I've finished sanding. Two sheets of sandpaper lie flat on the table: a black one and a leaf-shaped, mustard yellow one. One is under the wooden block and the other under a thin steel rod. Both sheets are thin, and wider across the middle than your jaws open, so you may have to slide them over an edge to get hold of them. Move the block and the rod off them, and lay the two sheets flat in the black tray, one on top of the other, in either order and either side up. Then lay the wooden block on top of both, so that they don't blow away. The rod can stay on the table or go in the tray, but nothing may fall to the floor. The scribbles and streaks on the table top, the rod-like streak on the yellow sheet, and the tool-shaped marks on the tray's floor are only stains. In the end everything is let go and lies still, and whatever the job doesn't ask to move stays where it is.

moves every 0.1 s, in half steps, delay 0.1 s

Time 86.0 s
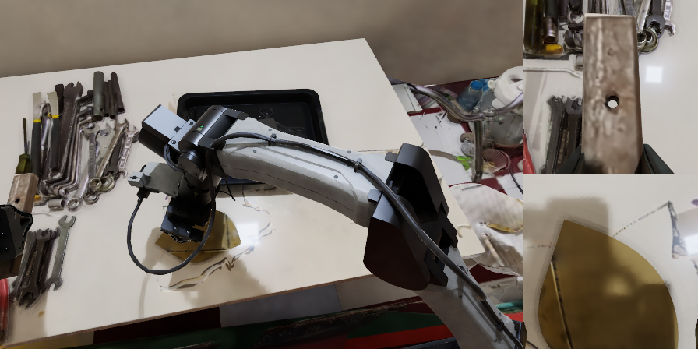C558 R469643312465593492516514598094 L411616302487578562599503517030

hold
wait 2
R498512504
R494524506
R494538506
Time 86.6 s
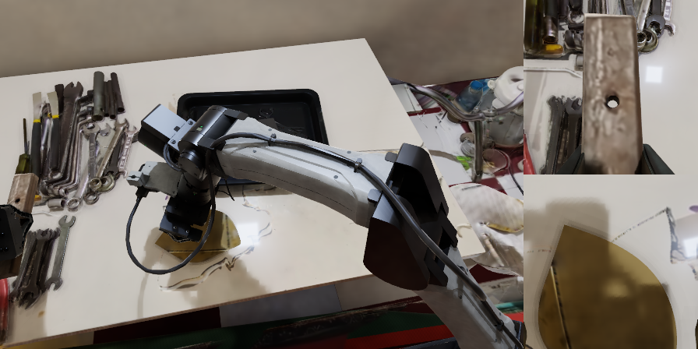C558 R467643313463593493515513598094 L411616302487578562599503517030

R498550505497500495500
R503552501496500493500
R504546500
R504534500
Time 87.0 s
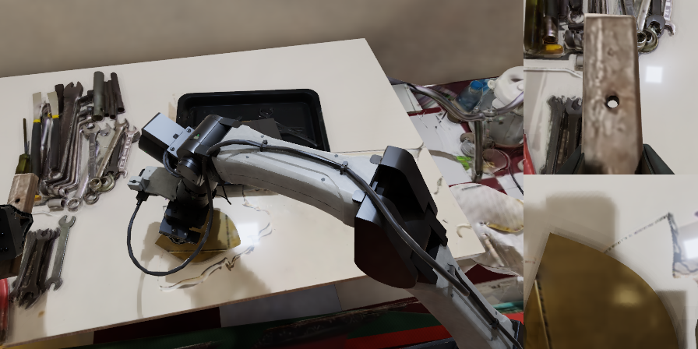C558 R466650314464593493515514598094 L411616302487578562599503517030

R506528499
R508526498
R508526498
R509524500
